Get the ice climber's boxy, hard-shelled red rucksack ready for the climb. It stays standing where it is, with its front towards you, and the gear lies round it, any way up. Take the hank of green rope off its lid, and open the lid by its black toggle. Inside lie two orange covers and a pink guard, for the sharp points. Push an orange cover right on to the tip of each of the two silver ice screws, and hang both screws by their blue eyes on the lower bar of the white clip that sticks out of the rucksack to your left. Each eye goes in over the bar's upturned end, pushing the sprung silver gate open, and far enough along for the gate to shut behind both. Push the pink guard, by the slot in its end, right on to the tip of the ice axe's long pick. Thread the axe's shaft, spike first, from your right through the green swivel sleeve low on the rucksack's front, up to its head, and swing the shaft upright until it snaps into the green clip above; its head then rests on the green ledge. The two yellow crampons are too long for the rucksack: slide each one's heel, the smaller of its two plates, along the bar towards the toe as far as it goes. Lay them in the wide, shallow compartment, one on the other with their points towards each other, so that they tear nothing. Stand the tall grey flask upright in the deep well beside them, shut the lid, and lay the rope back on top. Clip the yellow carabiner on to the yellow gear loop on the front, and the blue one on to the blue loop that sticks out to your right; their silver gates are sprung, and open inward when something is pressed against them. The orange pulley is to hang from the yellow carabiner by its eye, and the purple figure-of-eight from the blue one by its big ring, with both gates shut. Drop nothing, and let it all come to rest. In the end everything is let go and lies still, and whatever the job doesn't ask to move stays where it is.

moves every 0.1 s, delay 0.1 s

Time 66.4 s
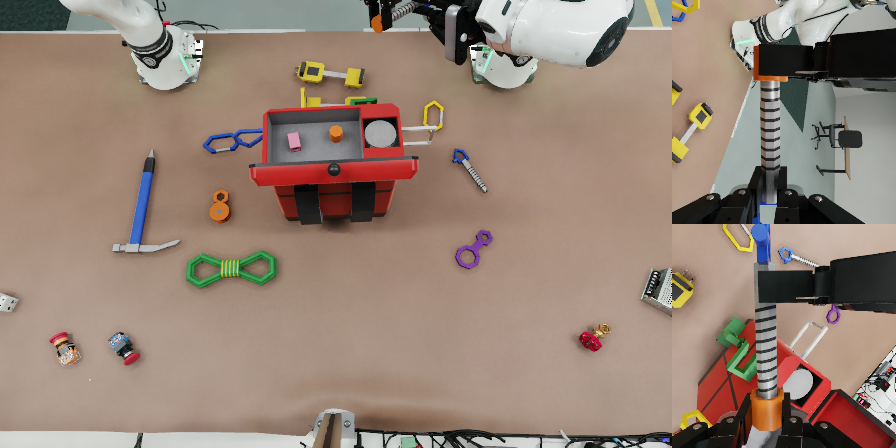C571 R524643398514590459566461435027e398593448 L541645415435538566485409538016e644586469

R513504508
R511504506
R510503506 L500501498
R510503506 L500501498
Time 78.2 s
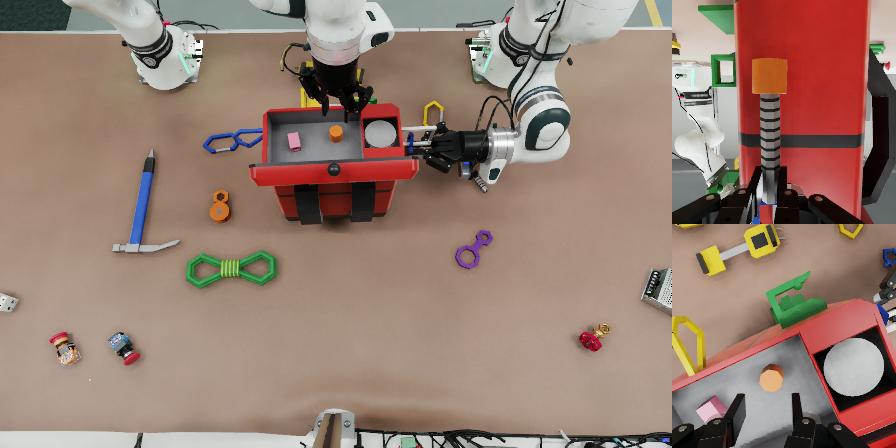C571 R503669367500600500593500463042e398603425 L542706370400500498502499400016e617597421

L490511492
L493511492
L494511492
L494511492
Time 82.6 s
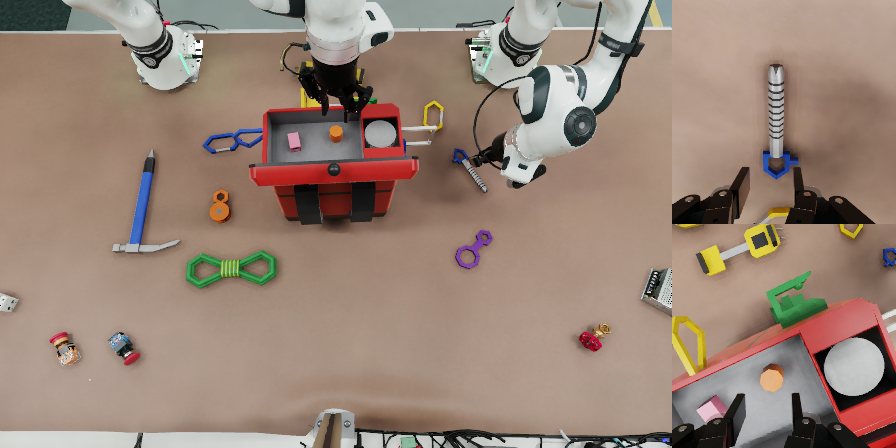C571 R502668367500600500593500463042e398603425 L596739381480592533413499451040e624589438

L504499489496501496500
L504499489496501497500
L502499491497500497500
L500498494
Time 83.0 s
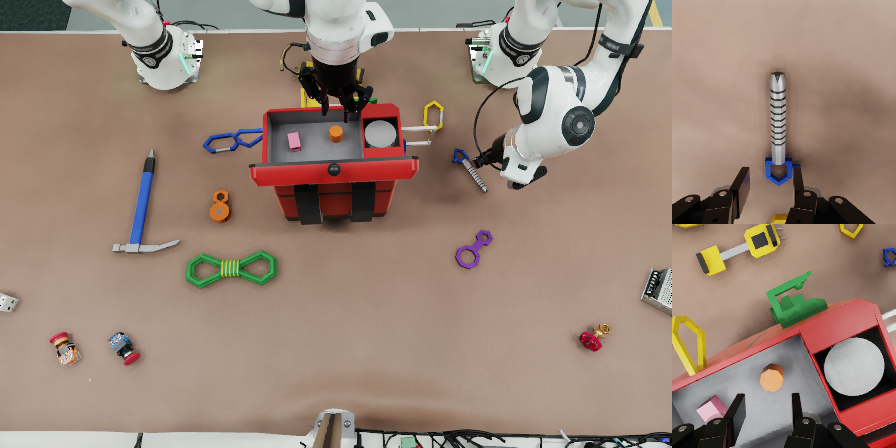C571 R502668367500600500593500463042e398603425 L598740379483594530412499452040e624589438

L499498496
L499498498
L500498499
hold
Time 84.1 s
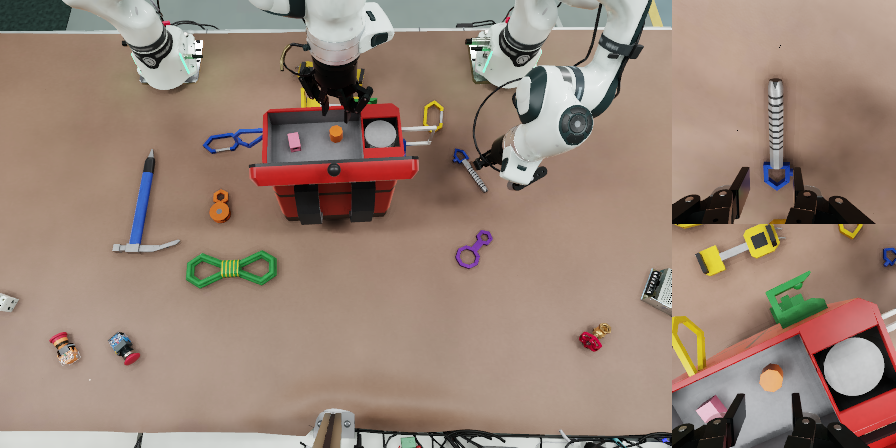C571 R503669367501600500592500461042e398603425 L597740378484594529412500452040e623589437

R498519501500515501500 L491547515
R498514501500512501500 L492539513
R498517500500507500500 L494532510
R499520500500504500500 L495524506
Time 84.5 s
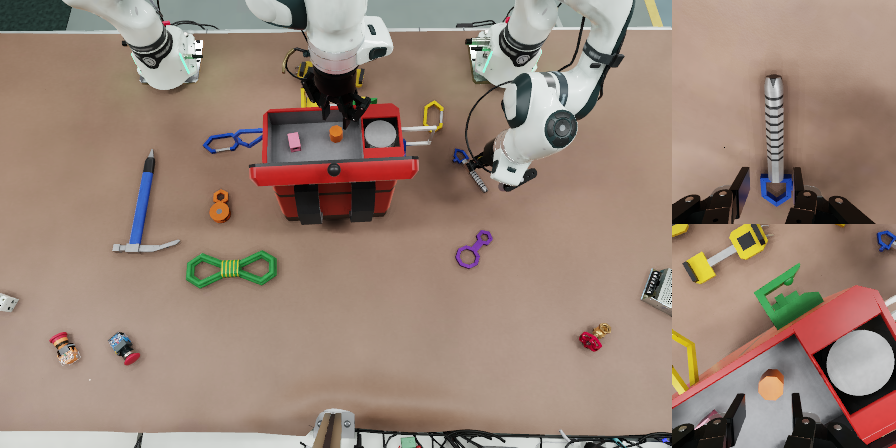C571 R502674367500600500588500452042e398603425 L596749382485594529412501453040e619591433

R499518500 L495516503
R499519501 L495512502
R499517501 L495510502
R500516501 L495510502
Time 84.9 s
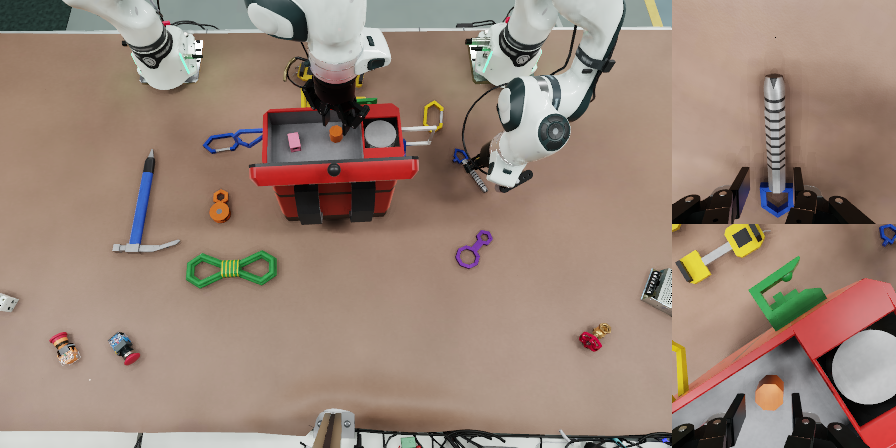C571 R502680367500600500587500451042e397603425 L596752383486594530412501453040e617593430

R500514500 L496510502
R500510500 L496510502
R501509499 L496510502
R501509499 L496509502
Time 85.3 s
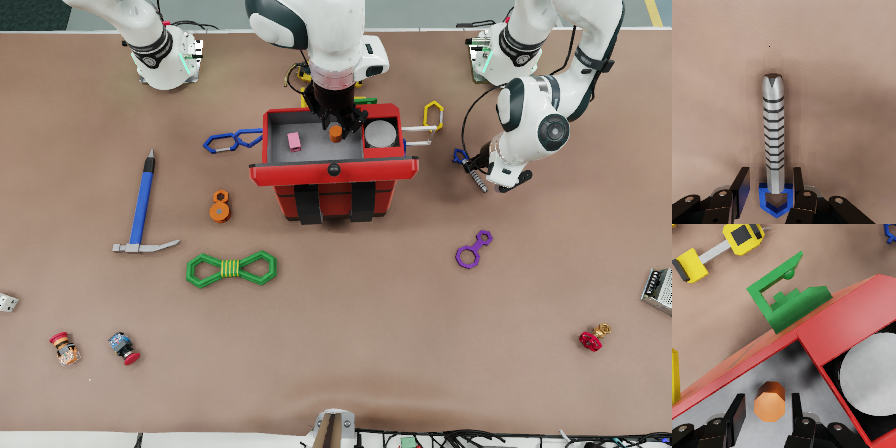C571 R502684368500600501587500450042e397603424 L596752383486594530412501453040e617593430

R501510499 L496509502
R501508499 L498508502
R502507499 L499506501
R502506499 L500503500
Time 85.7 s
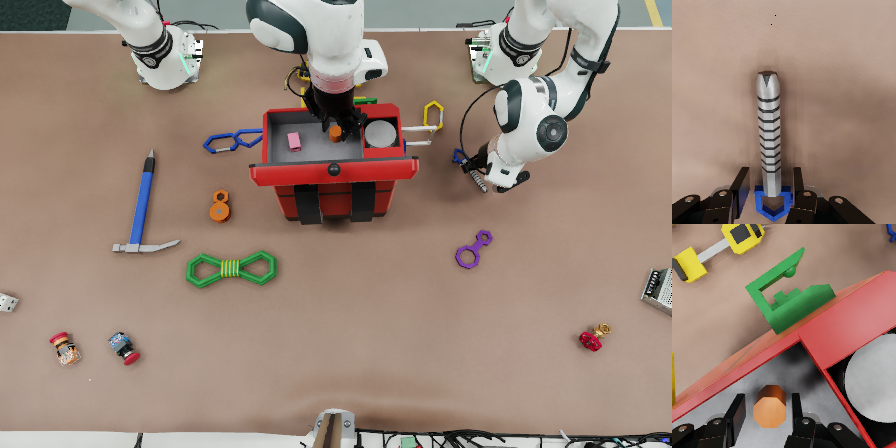C571 R502686368500600501587500450042e397603424 L595754383484594530412500453040e616593428

R502504499
R502504499 L500498498
R502503498 L500497498
R502502498 L500497498
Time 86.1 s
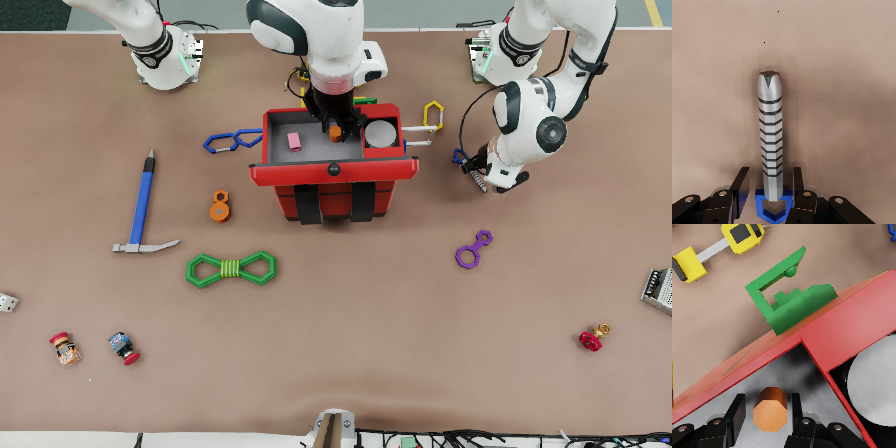C571 R502687368500600501587500450042e397603424 L595755383484594530412500453040e616594428

R502502498 L499498499
R503502498 L499498500
R503501499 L499498501
R503501499 L499498501
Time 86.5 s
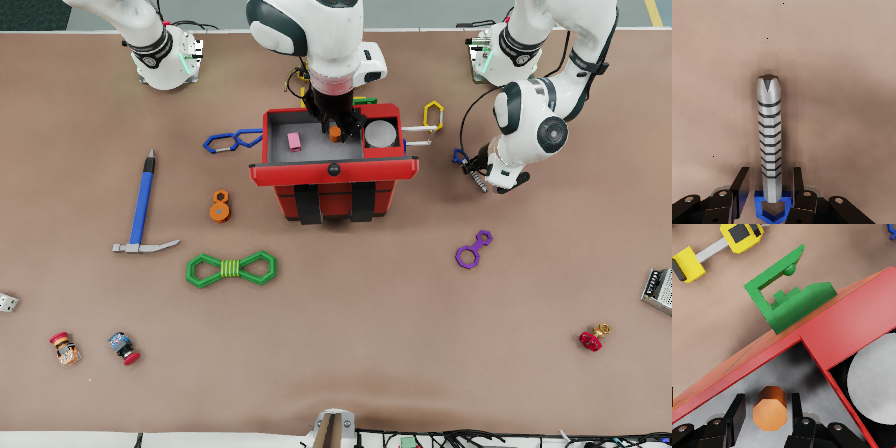C571 R501687367500600501586500449042e397603424 L595755383484594529412499453040e616594428

R503501499 L500498501
R503501499 L500498501
R503501500 L500498501
R503501499 L500498501
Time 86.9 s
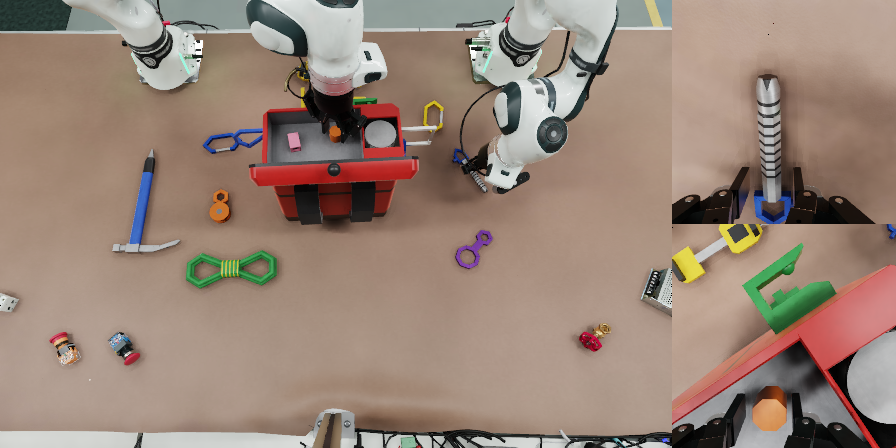C571 R501687368500600500586500449042e397603424 L595755383484594529412499453040e616594428

R502500499 L500498501
R502500498 L500498501
R502500498 L500498501
R501500498 L500498501
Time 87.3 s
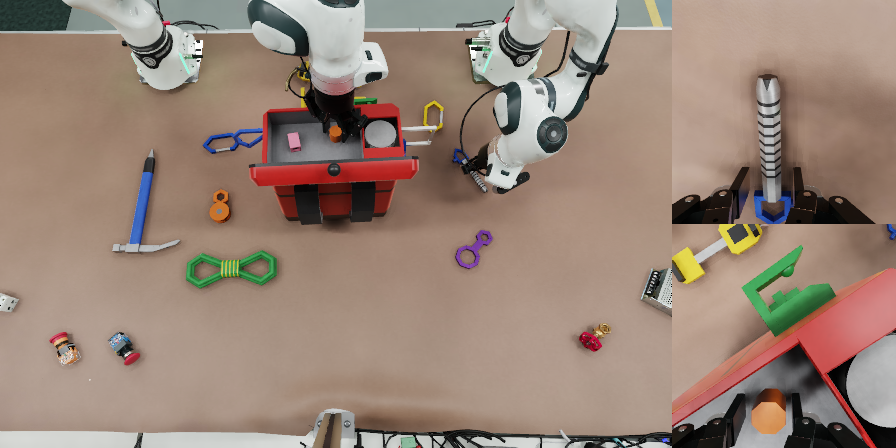C571 R502687368500600500586500449042e397603424 L595755383484594529412499453040e616594428

hold
hold
hold
hold
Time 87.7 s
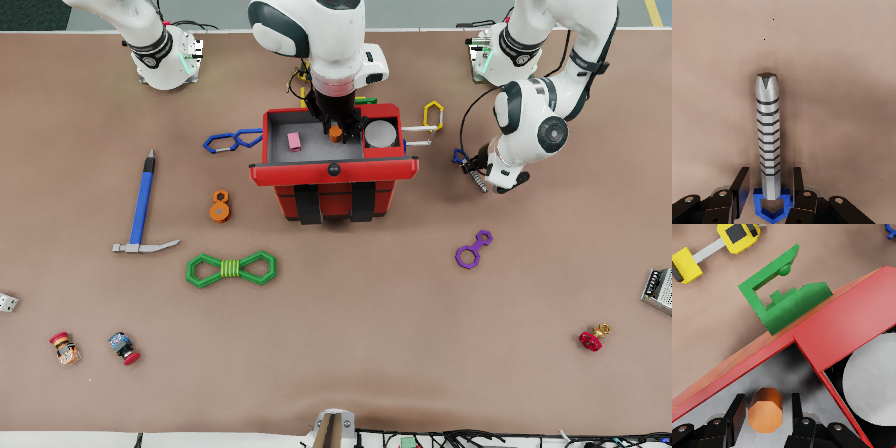C571 R502687367500600500586500449042e398604424 L595754383483594530412499453040e616594428

hold
hold
R499499501500500500460 L501501501500500499460
R499499501500500500460 L501501501500500499460
R499499501500500500460 L501501501500500499461
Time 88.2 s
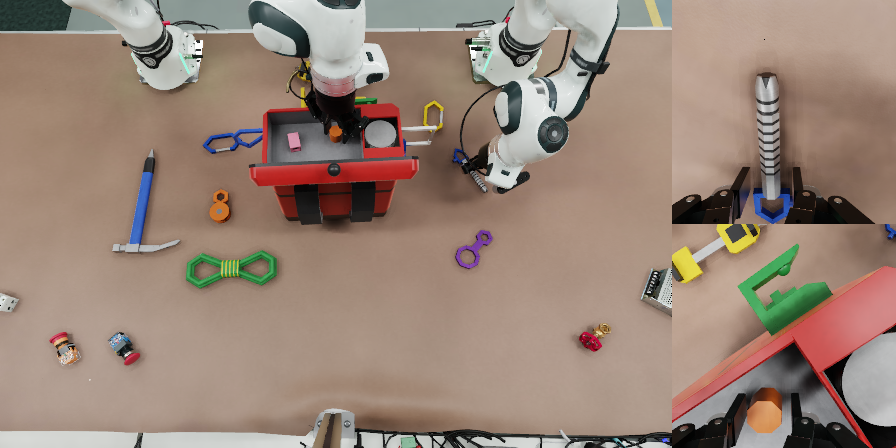C571 R502687367500600500586500449027e398604424 L595754383483594530412499453023e616594428

R499499501500500500472 L501501501500500499477
R499500501500500500472 L501501501500500499484
R499500501500500500472 L501501501500500499484
L501501501500500499484
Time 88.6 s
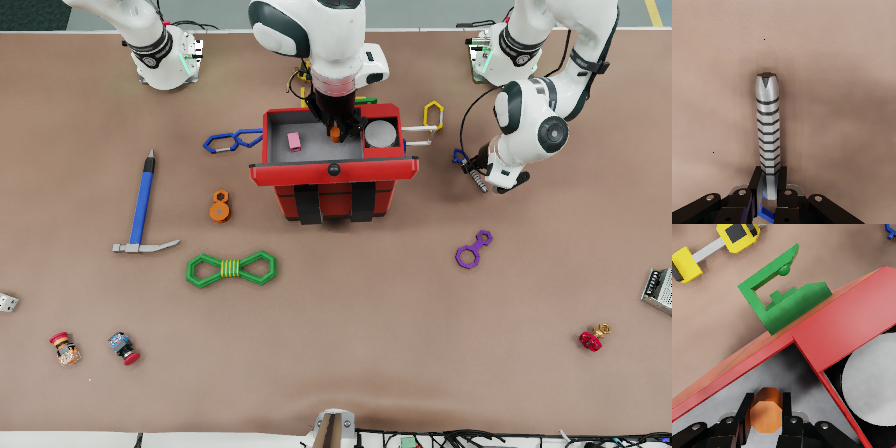C571 R502687367500600500586500449027e398604424 L595754383483594530412499453016e616594428

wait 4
R499485501 L501485501
R499470501 L501470501
R499455501501500499490 L498455503
R500445502502499497490 L495443506
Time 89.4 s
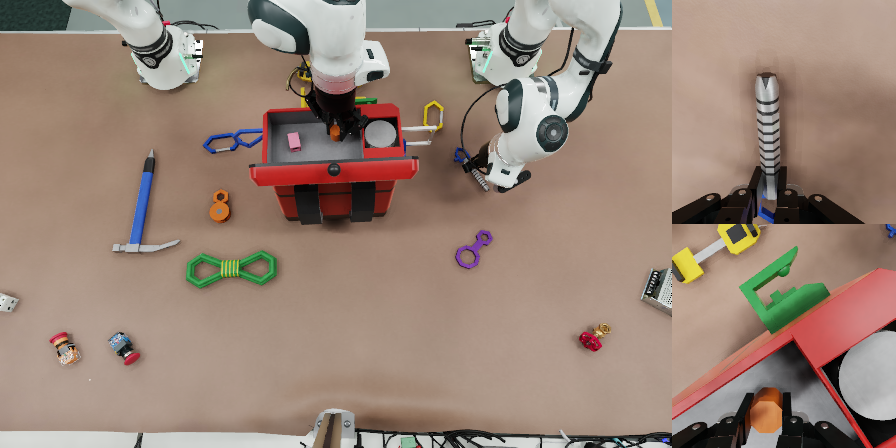C571 R502683367500600500586500449027e397603424 L595750383486594531412502453016e619592433

R502430508508497491490 L490427515498503504490
R505419514513496485490 L487415523497506505490
R508412523517494479490 L482408529491517510490
R511411530520493474490 L478405532486528514490
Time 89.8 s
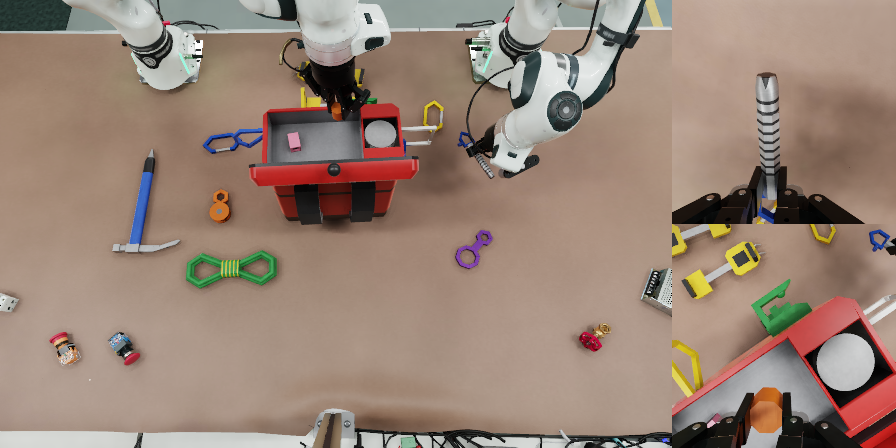C571 R505661370512599508586494449027e395601427 L593730387485594531409499459016e631587451

R518424542522491469490 L472405535482536517490
R523438551524491465490 L469406537480540518490
R527464551522492465490 L464409535478542517490
R528488547520494466490 L461411533478542516490
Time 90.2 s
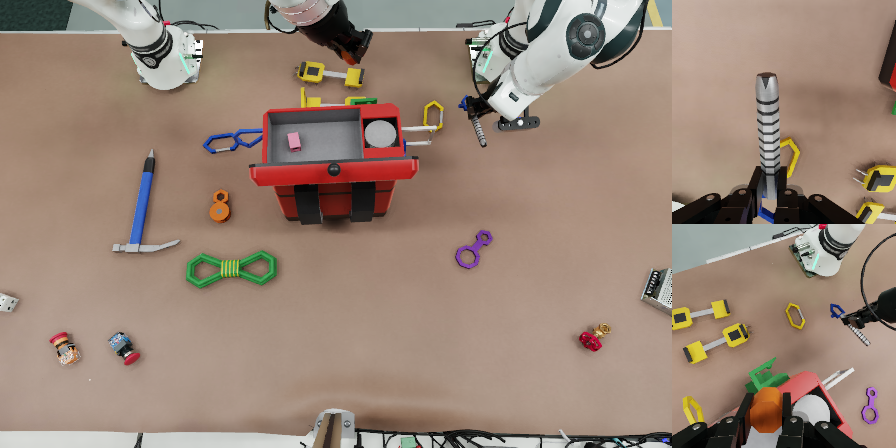C571 R513637384543584535585476453027e388596430 L584703397479595522402480496016e649589477

R524508536515497473490 L454415530477542515490
R520518526511499479490 L449418526477543514490
R512515514505501487490 L439423520477544513490
R506508505502502492490 L431425516477544512490
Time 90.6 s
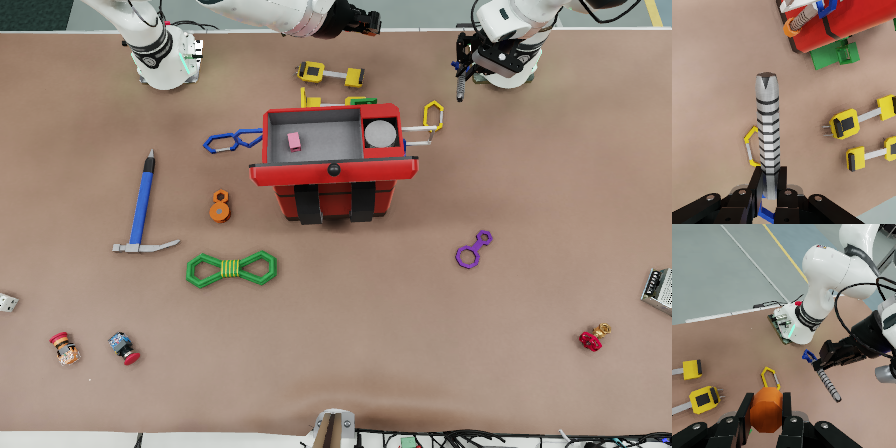C571 R520641395558565549580464452027e384594434 L570680407472595510414470542016e664597490

R501500500500502495490 L424436508478542510490
R499495497499502496490 L419445501479540509490
R499494497499502497490 L426461495482533507490
R499495497499502497490 L433474489486527505490
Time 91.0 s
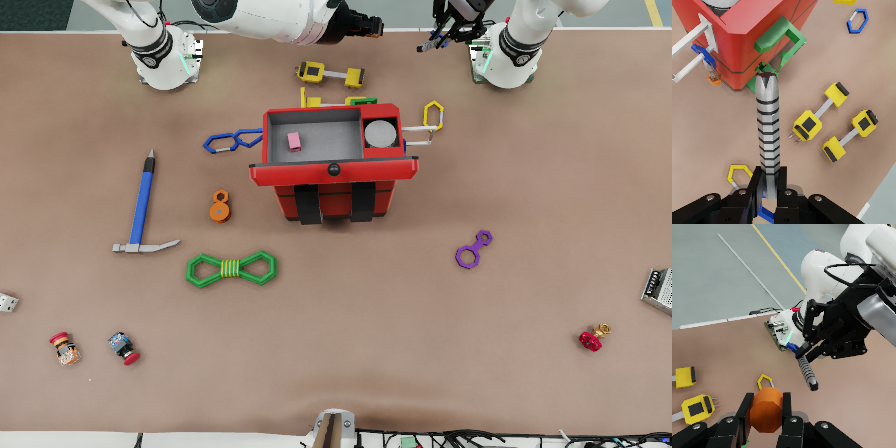C571 R521641395560563549579462452027e384593435 L550663411464593501440476577016e668598486

R499497498 L452485488491518503490
L468491488495511501490
L479492490497507500490
L485491492498505501490
